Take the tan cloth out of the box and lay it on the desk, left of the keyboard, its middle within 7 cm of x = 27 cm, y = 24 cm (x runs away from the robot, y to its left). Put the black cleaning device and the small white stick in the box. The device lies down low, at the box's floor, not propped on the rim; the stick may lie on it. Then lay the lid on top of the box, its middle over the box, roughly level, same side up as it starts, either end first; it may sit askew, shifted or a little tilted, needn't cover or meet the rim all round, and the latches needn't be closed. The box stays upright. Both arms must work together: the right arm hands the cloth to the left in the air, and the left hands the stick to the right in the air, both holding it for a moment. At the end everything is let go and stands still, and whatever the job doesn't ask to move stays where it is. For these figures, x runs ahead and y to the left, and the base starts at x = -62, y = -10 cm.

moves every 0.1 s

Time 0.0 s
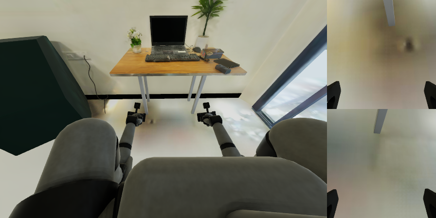C546 R585658382514566574598480499090e573606265 L444659382488567573598518499089e455606265

R497491494499499501500 L501490493
R493486486496498503500 L503480487
R488472479494497505500 L504468477
R487471470492497507500 L503463469
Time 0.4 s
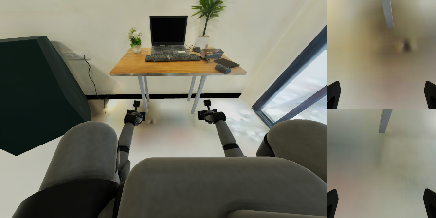C546 R581648378510569571599484502090e575606262 L446648377489566574598518498089e453607259

R485464467492496507487 L502458466499500500491
R484464466491495507487 L502457467500500500491e499506474
R482464468491495507493 L503457470501501499494e499504478
R481463472492495506500 L505459473501503498500
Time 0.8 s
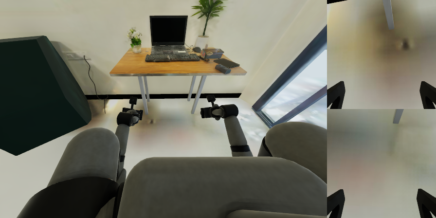C546 R575631366499577564599494509076e578606259 L447629365489565575598518498080e450609249

R479464477493494505500 L506460477501505497500
R478464482494494504500 L506460480502507497500
R478462489495494503500 L506462483502508496500
R482464492497493501500 L505463484502508497500
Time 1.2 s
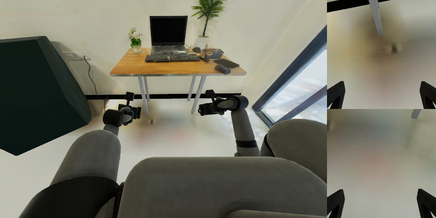C546 R565618359488581558598502517076e581602262 L450614357501563578599512489080e441603244

R492477495496496499500 L500475490502504500500
R489477496495496498500 L498473492502505500500
R482473496497493500500 L502470490502507497500
R488476497496497499500 L502475493501505498500
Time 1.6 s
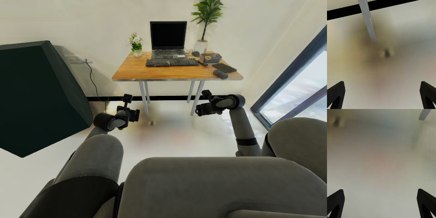C546 R562617360485582555597502524076e585599265 L452612355509560580598510481080e426591240

R488476498495497497500 L501473494502505499500
R484475499496494498500 L503467492503507497500e483447486
R488478500496497498500 L502475494502506497500
R490476501496498497500 L506474493501507498500e497462488
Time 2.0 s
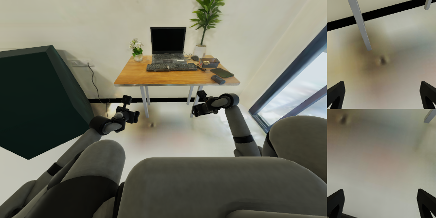C546 R555621360483584551596501529076e584599268 L452614353517556581596509474080e418584236

R484474500495496497500 L504468491502507497500e499463484
R479469501497492498500 L503460490504508495500
R489475501496497497500 L506474493502507497500e494457491
R488477500496498497500 L506477491501507497500
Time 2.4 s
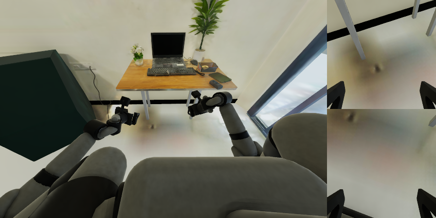C546 R547620360482586548593500536076e581596270 L451611349527552581593506465080e414578230

R484474500495496497500 L505470490502508496500
R477469501497492499500 L502457493505508495500
R488474502497497498500 L502473495503505497500
R487476500496497498500 L502475493502505497500
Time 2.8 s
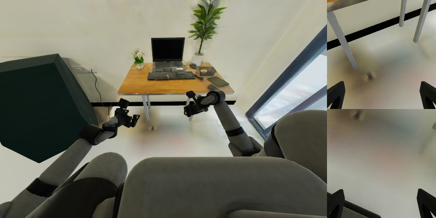C545 R541618362480588544591500542076e581590276 L454607348537547580590504456080e417575226

R483474499495496497500 L503468491502508496500
R479467501496494497500 L503457492504509495500
R479463504497494497500 L502458491504509495500
R478465502496494497500 L502460490504509495500
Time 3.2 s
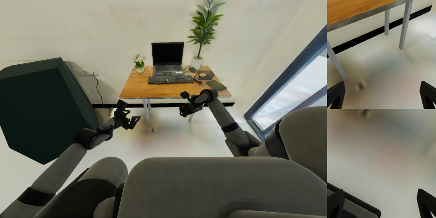C546 R533621365479590539587499550076e580589284 L456605347550540577583501445080e418578224

R477466501495495497500 L501459490504508495500
R478464501495495497500 L501458491504508495500
R478464501496495497500 L501458491505508495500e512477489
R478464501496495497500 L501458491505509495500e513479491
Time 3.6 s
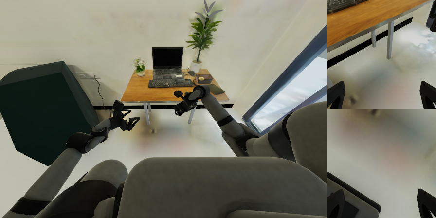C546 R530626362477592533582500557076e582590286 L463607340563533571575500434080e425585217

R477465501496495497500 L501457492505508496500
R481469500496496497500 L500462494504507496500
R485473500497496497500 L500467495503506497500
R492484498498498498500 L498482496501503498500e508487497
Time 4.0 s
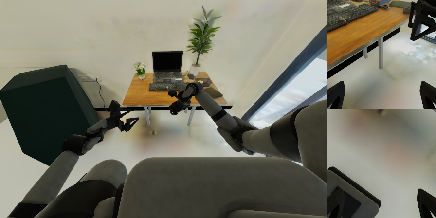C546 R519623362478593529579500561076e574584290 L459602337570527566568501427080e422584215

R497492498 L500492498e508497497
R500499498 L499497500
R501501498 L499498500
R500501498
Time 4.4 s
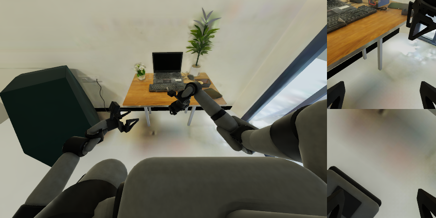C546 R519626366478593528578500562076e575587294 L460606340570526566569500427080e425588218

hold
hold
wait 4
B505499499
B510499497
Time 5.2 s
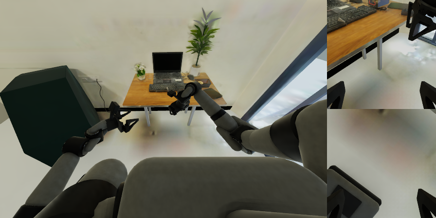C546 R519626366478593528578500562076e575587295 L460606340570526566569500427080e426589218

B515498495
B518497494
B520497494
B520497494
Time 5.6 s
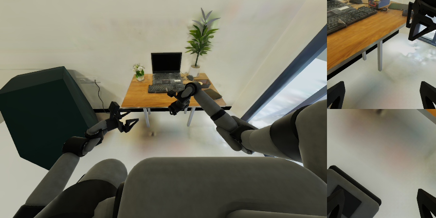C545 R521621365477593528578500563076e578581294 L462600338570526567569500428080e429583216

B520497494
B519497494
B519497494
B519497494
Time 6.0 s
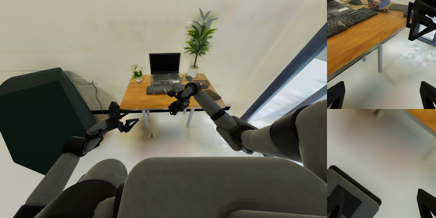C546 R516622367478593528578500563076e573583296 L457602341570526567569500428080e424585218

B519497494
B520497494
B520496494
B520496494
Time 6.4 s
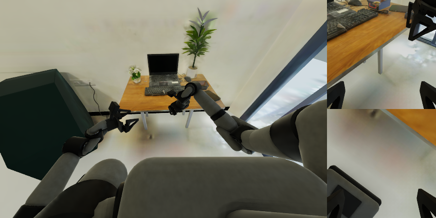C546 R520624366478593528578500562076e576584294 L461603340571526566568500427080e426586218

B520496494
B519497494
B519497494
B519497494
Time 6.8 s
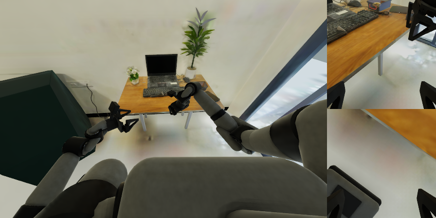C546 R521620362478593528579500562076e577580290 L461599336571526566568500427080e426582214

B519497494
B520497494
B520497494
B520497494
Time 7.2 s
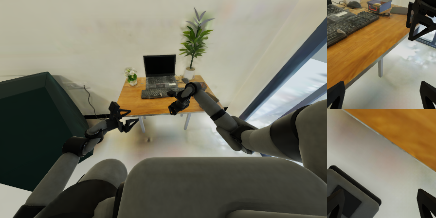C546 R522625365478593528578500562076e578585294 L463604339570526566569500427080e428587217

B520497494
B519497494
B519496494
B519496494
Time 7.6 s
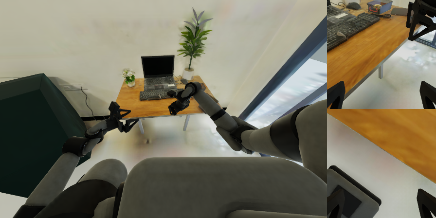C546 R519623365478593528578500563076e575583294 L459602339570526566569500427080e426585216

B519496494
B520497494
B520497494
B520497494
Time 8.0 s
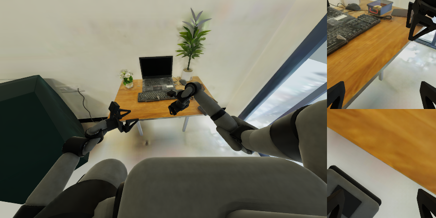C546 R525627361478593528579500562076e580587289 L465606336571526566568500427080e430589214

B520497494
B519497494
B519497494
B519497495
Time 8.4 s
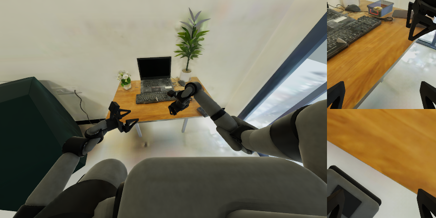C545 R517623365478593528579500561076e572583293 L457602340572526565567500426080e421585219

B519497494
B520497494
B520497494
B520497494
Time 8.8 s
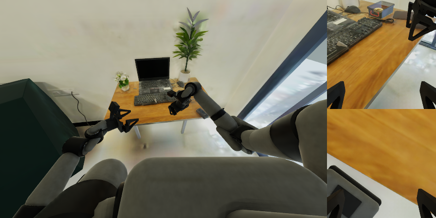C546 R519623363478593528579500562076e574583292 L459602338571526566568500427080e424585216

B520497494
B520497494
B519496494
B519496494
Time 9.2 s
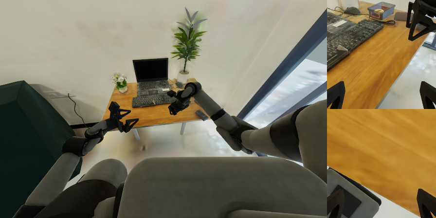C546 R521624364478593528578500562076e577584293 L461603338571526566568500427080e427586216

B519496494
B519497494
B520497494
B520497494
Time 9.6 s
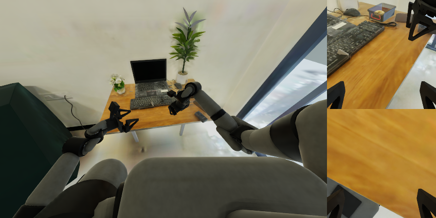C546 R519624366478593528578500562076e574585294 L459604340571526566568500427080e425586218

B520497494
B520497494
B520497494
B519497494
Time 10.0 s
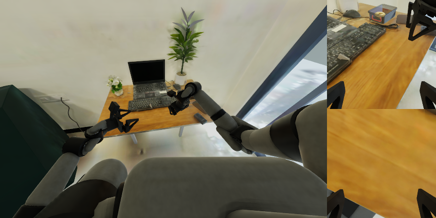C546 R520624364478593528578500563076e576584294 L460603338570526567569500428080e427586215

B519497494
B519497494
B520497494
B520497494
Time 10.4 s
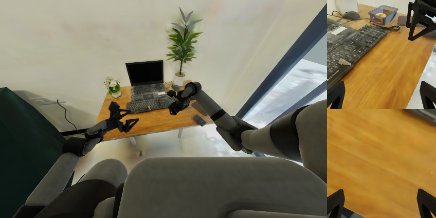C545 R521623366478593528579500562076e576583294 L461602340571526566568500427080e426585218

B520497494
B520497494
B519497494
B519497494
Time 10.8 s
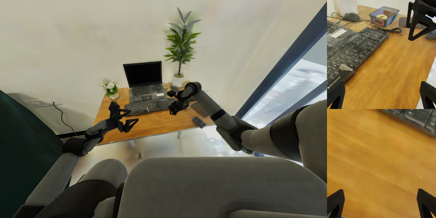C546 R515623364478593528578500562076e571583292 L456602338570526566569500427080e422585215

B519497494
B520497495
B520497494
B520497494
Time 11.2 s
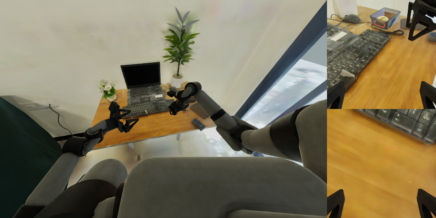C546 R520624363478593528579500562076e575584292 L460603338571526566568500427080e425586216

B520497494
B519497494
B519497494
B519497494
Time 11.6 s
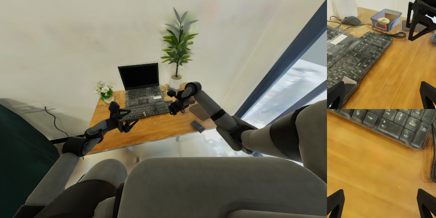C545 R519620364478593528578500562076e575581293 L459600338570526566568500427080e425582216

B520497494
B520497494
B520497494
B520497494
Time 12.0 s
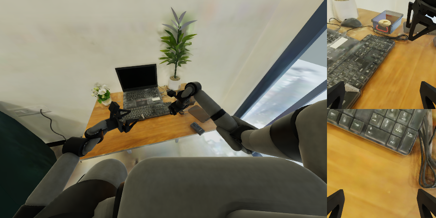C546 R520623364478593528578500562076e576584292 L460603338570526566568500427080e426585216

B520497494
B519497494
B519497494
B519497494
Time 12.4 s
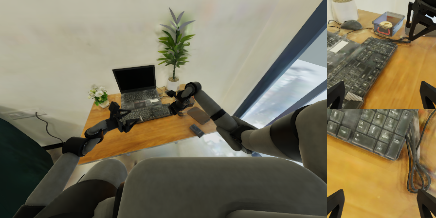C546 R519624365478593528579500562076e574584293 L459603339571526566568500427080e424586217

B520497494
B520497494
B520497494
B520497494
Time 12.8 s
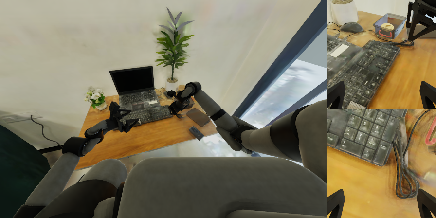C546 R521626363478593528578500563076e577586292 L462605337570526566569500427080e428588215

B520497495
B519497494
B519497494
B519497494
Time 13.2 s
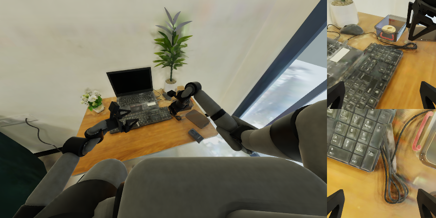C547 R517630363478593528578500562076e572590292 L457609337570526566568500427080e423592215

B520497494
B520497494
B520497494
B520497494
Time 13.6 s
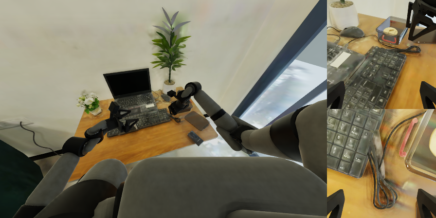C544 R516621367478593528578500562076e572581296 L456600341570526566569500427080e422583219

B520497494
B520497494
B520497494
B519497494
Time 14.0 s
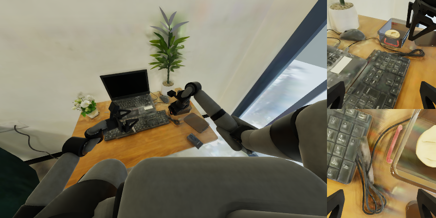C546 R520624364478593528579500562076e576584292 L461603338571526566568500427080e426586216

B519497494
B519497494
B519497494
B520497494
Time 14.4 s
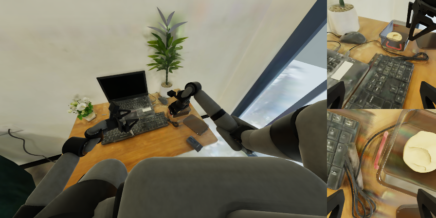C546 R522625364478593528578500562076e578585293 L462604338570526566569500427080e428587216

B520497494
B520497494
B520497494
B520497494
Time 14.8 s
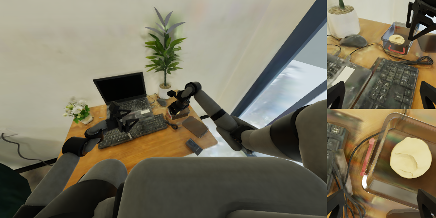C545 R520623365478593528578500562076e577583294 L461603339570526566569500427080e427585217

B520497494
B520497494
B519497494
B519497494
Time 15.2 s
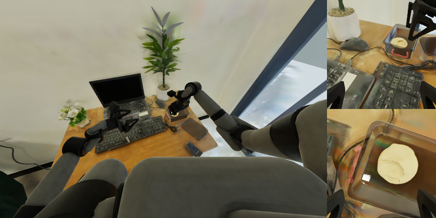C546 R516626364478593528578500562076e572587293 L456606338570526566569500427080e422589216

B514498496
B510498498
B505499499
hold
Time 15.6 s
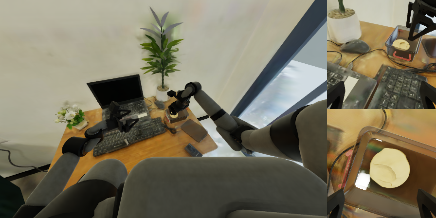C546 R517622366478593528579500562076e573582294 L457601340571526565568500426080e422584218

hold
hold
R501505505498497501500 L502499501500501499500
R502511509497494503500 L503499501500502497500
R508516515498493502500 L505500502501503495500
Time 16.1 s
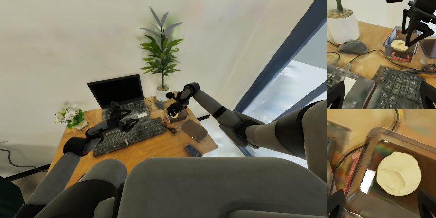C546 R515627366473594523575505566076e576576296 L458602340572524564567498426080e422585219

R510517519499493501500 L504500502501504494500e503506506
R505511511499495501500 L504498501500503496500e505507504
R502507506 L503497503501503495500
R498508504 L505500503501505493500
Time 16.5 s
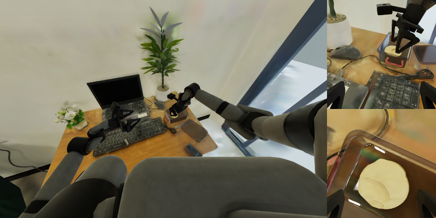C546 R518632370471594521571506570076e578569299 L461602341578518560562493422080e423587221

R497513502 L506502503501507491500
R496514501e495496503 L506499504501506492500
R494508501e496495503 L505497503501505494500
R496506500 L504496502501504495500e502504507
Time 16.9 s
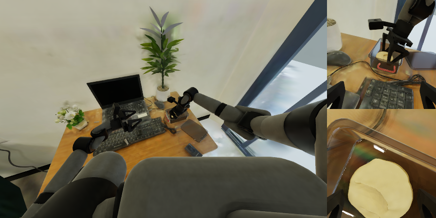C546 R518639370472594520571506570076e577569300 L463604342583511554555488417080e422588225

R496502503 L503497502501503496500e503505506
R495503503 L503498502501503495500
R497504502 L502500502500502496500
R496502500 L503499502501503496500
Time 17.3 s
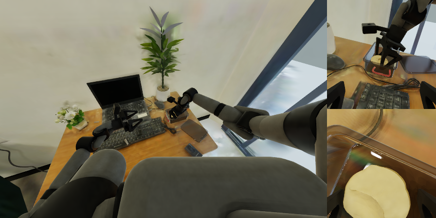C546 R518640371472594521572506569076e576569300 L464604342586506551551485415080e423589227

R496500499 L504498502501504495500
R497499499500500500495 L502498502501503496500
R497499500500500500495 L501497502501502496500
R497498500500500501491 L501496502
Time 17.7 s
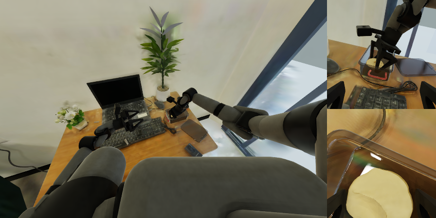C546 R517640371472594521571506570070e575569300 L466605342588502547547483413080e423590229

R498499500500500501491 L500497501
R500499499500500500491 L499496501
R500499500500500500491 L499497500
R500500500500500500491 L499497500
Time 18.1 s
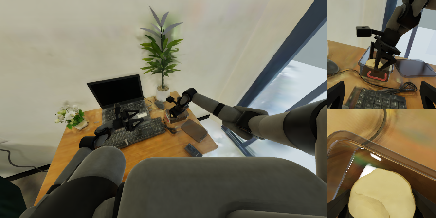C546 R517640371472594521571506570060e575569300 L466604343588501547546483413080e423590230

R500499500500500500491 L500498500
R500499500500500500491
R500499499500500500491
R500499500500500500495
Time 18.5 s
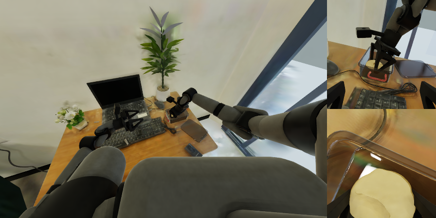C546 R517640371472594521571506570058e575569300 L465604343588501547546483413080e423590230

R500500500500500500495
R499488499499500502495
R500477500498500504506 L501498500
R499465500497500507500 L501498500499500500500
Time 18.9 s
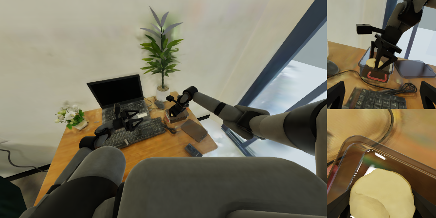C546 R515635371468593519571511570058e577568300 L466604343588500547546483413080e423590230

R502461502497500507500 L502499500
R502461503498500506500 L502500500498501500500
R495463498496500511500 L502500500
R490465493493500516500 L503499501498501499500
